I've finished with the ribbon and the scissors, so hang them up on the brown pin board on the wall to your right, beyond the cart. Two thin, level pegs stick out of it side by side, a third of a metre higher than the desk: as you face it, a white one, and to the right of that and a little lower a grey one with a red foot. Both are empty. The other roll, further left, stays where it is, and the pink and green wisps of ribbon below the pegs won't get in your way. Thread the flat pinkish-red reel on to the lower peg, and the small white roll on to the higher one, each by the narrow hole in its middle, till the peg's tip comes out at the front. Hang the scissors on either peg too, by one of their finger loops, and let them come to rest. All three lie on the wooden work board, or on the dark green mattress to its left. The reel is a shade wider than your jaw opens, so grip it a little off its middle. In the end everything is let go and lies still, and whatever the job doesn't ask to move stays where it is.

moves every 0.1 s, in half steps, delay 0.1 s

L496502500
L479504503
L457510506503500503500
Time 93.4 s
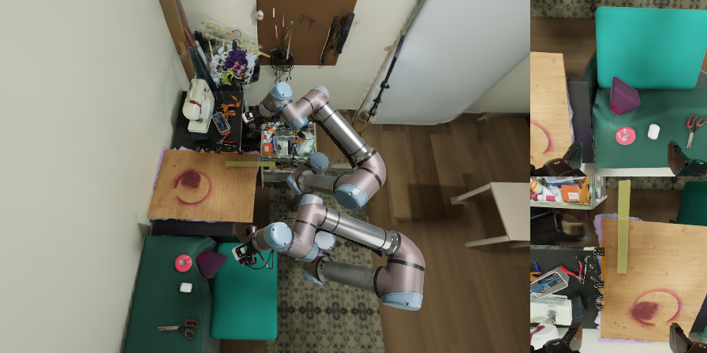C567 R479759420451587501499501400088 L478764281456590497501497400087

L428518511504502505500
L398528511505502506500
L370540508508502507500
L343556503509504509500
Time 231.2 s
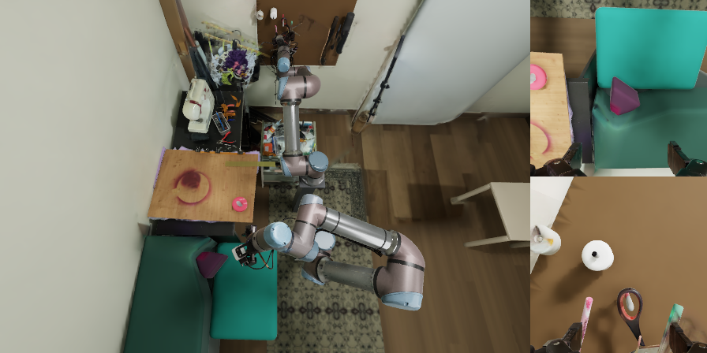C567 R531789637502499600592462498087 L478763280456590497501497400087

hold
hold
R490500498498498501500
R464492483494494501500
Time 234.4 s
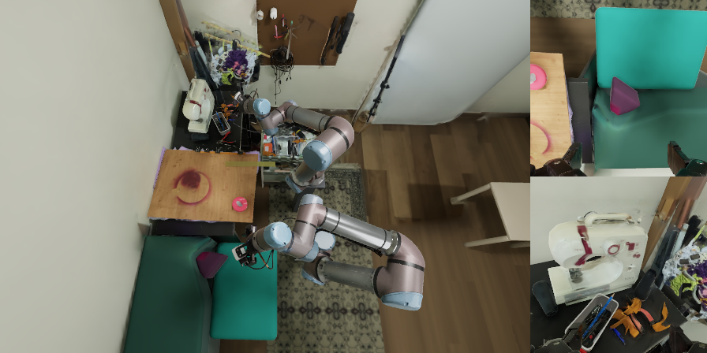C567 R458794474447569549553481583087 L478763280456590497501497400087

R567592283478476486500
R570592301478478486500
R570588319481480487500
R558572357484484490500
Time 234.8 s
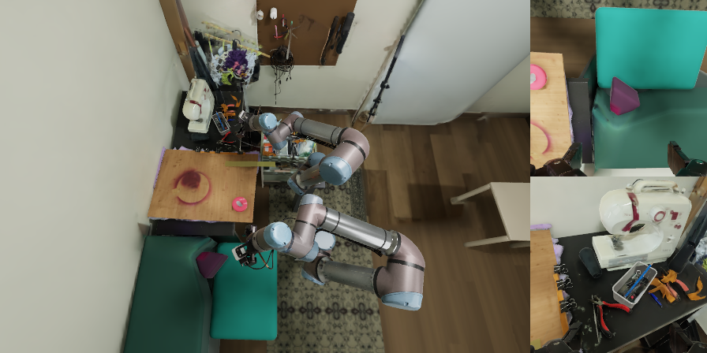C567 R466805448448577537543486589087 L478763280456590497501497400087

R542550404490488492500
R526530442494492496500
R515516469
R508508483
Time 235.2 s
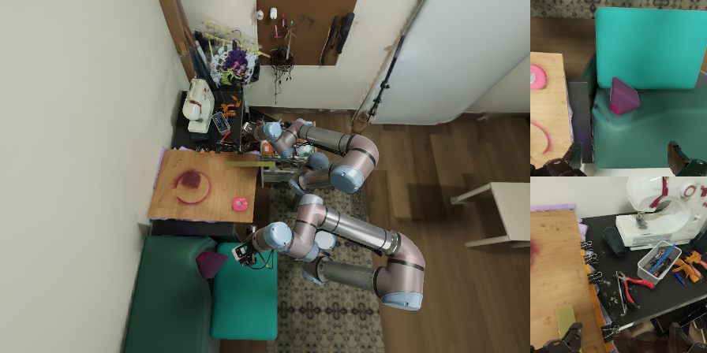C567 R470811437448580531539489592087 L478763280456590497501497400087

R505506491
R504504494
R503502497
hold
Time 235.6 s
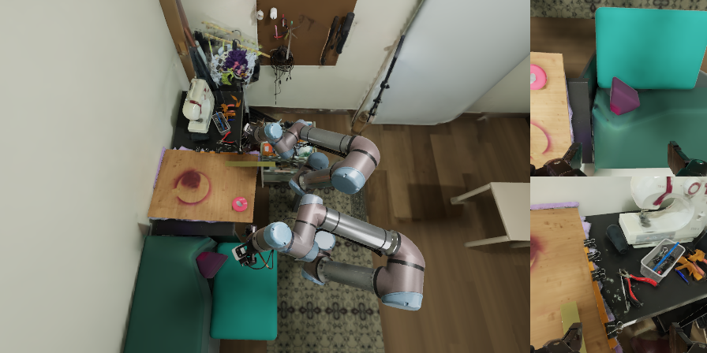C567 R471811436448580531538489592087 L478763280456590497501497400087

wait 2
R494504492498500496500
R482516464494494492500
R464536424486484484500
R447558373480474474500
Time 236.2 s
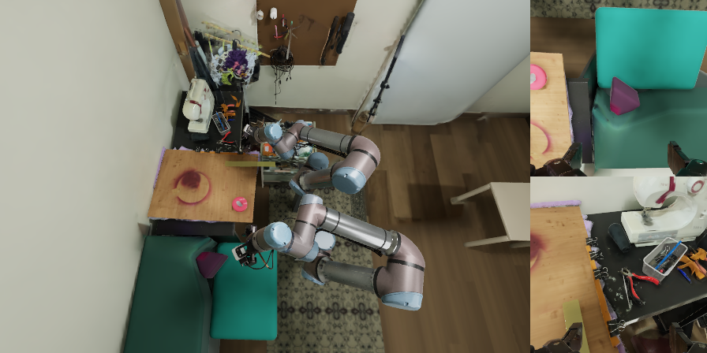C567 R470813434449581529536490593087 L478763280456590497501497400087

R437580318473464464500
R439600268472456453500
R455582308478464462500
R471592280481460454500
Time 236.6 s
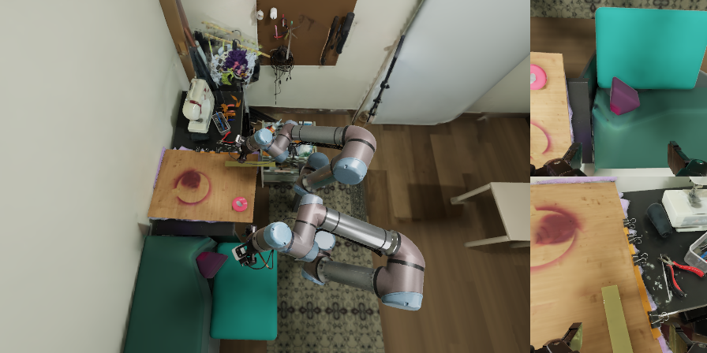C567 R463822412459590512521496598087 L478763280456590497501497400087

R491600261484458450500
R499582307490466458500
R516590287493464455500
R534592285498462452500
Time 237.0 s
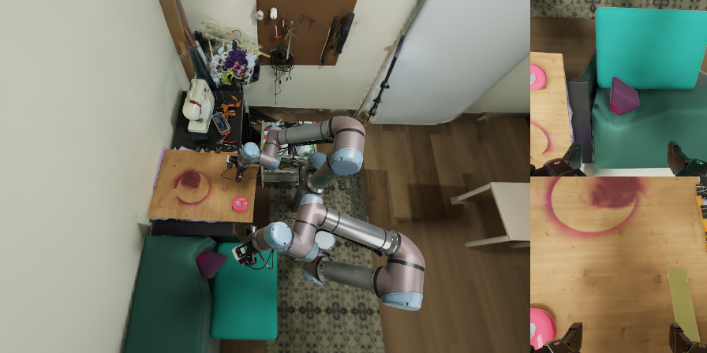C567 R461833386475597501505500600087 L478763280456590497501497400087

R551594282500462452500
R557588301504464456500
R553568345504472465500
R537546398505480478500
